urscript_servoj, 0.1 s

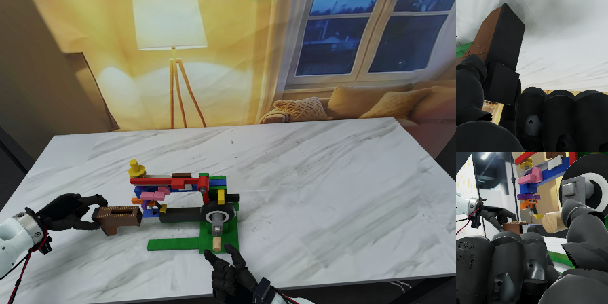R joints -103 -70 55 -87 97 18 17, 335 24 122, 86 24 46, 2 -90 44, 35, tips 10 -121 206, 23 -155 203, -1 -111 118, 8 -116 107, 22 -114 97. L joints -91 37 104 -71 41 -35 7, 461 357 90, 1 -71 -71, 100 0 1, 36, tips -17 133 200, -7 168 193, -10 125 107, -2 127 93, 8 125 80. Camera 77 -4 704, 72 -1 -70, -4 -100 -2
servoj([-1.7936, -1.2279, 0.9522, -1.5140, 1.6925, 0.3201, 0.2906]) # right
rq_move(157) # right
set_thumb([0.010, -0.121, 0.206]) # right
set_index([0.023, -0.155, 0.203]) # right
set_middle([-0.001, -0.111, 0.118]) # right
set_ring([0.008, -0.116, 0.107]) # right
set_little([0.022, -0.114, 0.097]) # right
servoj([-1.5846, 0.6385, 1.8065, -1.2389, 0.7188, -0.6122, 0.1241]) # left
rq_move(155) # left
set_thumb([-0.017, 0.133, 0.200]) # left
set_index([-0.007, 0.168, 0.193]) # left
set_middle([-0.010, 0.125, 0.107]) # left
set_ring([-0.002, 0.127, 0.093]) # left
set_little([0.008, 0.125, 0.080]) # left

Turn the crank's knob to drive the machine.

servoj([-1.7785, -1.2344, 0.9557, -1.5182, 1.6991, 0.3243, 0.2704]) # right
rq_move(155) # right
set_thumb([0.010, -0.120, 0.206]) # right
rq_move(255) # left
set_thumb([-0.018, 0.133, 0.200]) # left
